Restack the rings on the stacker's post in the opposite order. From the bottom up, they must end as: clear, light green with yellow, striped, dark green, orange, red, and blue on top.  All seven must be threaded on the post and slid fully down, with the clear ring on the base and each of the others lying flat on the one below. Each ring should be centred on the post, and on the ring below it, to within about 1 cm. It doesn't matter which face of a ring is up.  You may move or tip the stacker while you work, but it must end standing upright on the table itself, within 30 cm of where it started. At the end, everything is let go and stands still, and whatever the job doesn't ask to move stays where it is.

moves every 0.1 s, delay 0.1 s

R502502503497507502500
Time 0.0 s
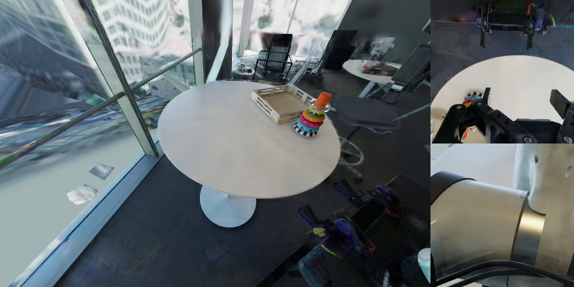C546 R605541327505600495413502451088e660456226

R504503507494514504500
R506506512491521507500
R509506517490524508500
R510506523489525508500
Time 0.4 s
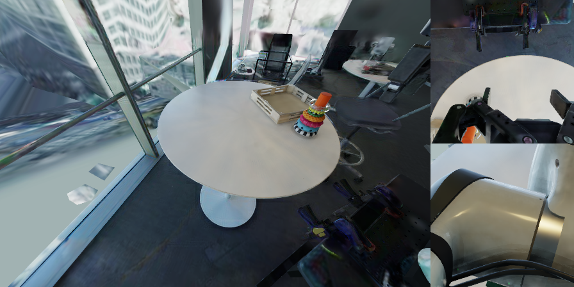C546 R607543328501600491408497461088e660455228

R511507526489525508500
R511508529488526508500
R511509531488526508500
R512509533488526507500
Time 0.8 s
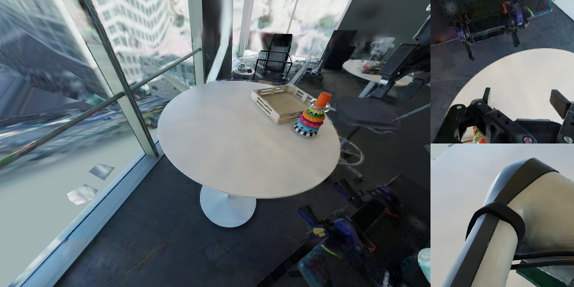C546 R611546334489598482402486486088e657454235

R512510533489525507500
R512510533489525507500
R512510533489526508500
R512510534489526508500
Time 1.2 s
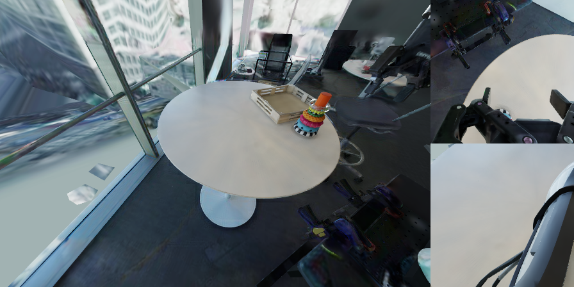C546 R615550342476594476403478512088e654452245

R513511534489526507500
R513511535489525507500
R513512534489525507500
R513512534489525507500
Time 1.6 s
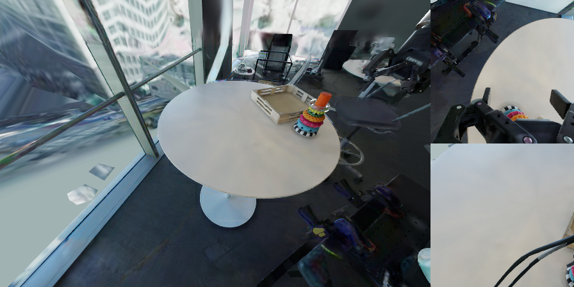C546 R619555349462589474411473538088e652452254

R514513534488525507500
R514513534488525508500
R514513533488525508500
R514513532488525508500
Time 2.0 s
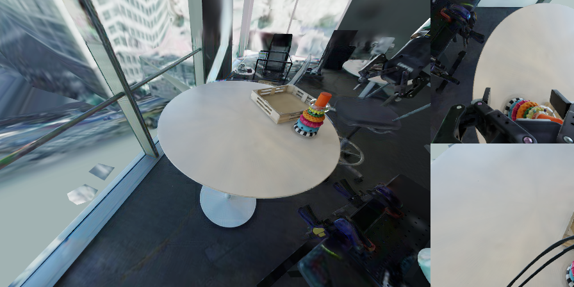C546 R623559358449583477426472561088e650453264

R514513531488525508500
R514514531488525508500
R514514530487525508500
R514515530487525508500
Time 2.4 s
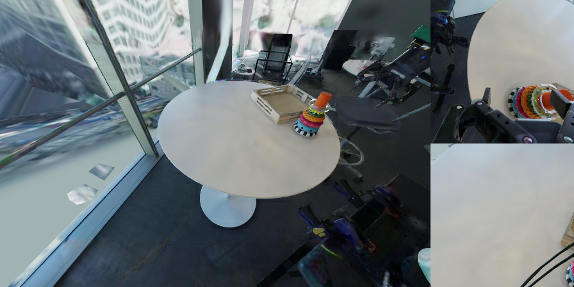C546 R627565365438576483446474580088e649455273

R513516529487524509500
R513517528488524509500
R512519528488524509500
R512520525488524509500
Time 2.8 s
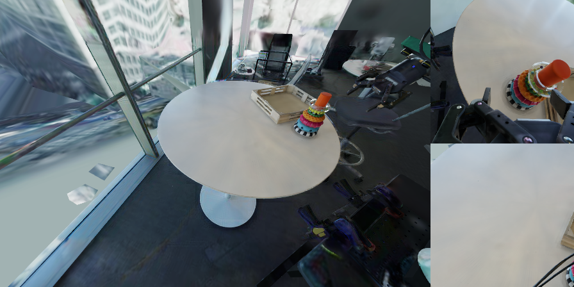C546 R631571372429570492469480593088e649458281

R510519523489522508500
R509515519491518506500
R507512517492516506500
R506510515493516505500
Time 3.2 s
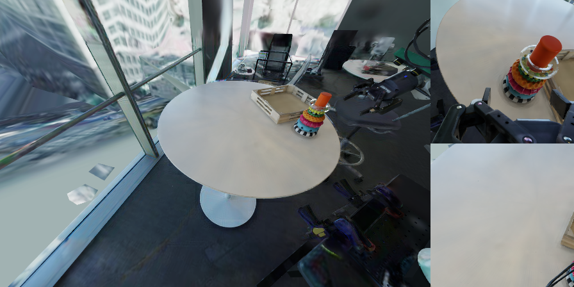C546 R633577377423564500490487599088e649461288

R505508514494515504500
R505508511494513504500
R504508508494514504500
R504508506494515504500
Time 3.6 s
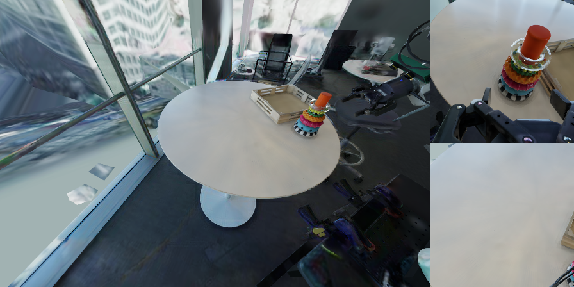C546 R634580379421561506502493600088e650462291

R504509505494516504500
R504507504494514504500
R503504503496510503500
R503501503497507502500
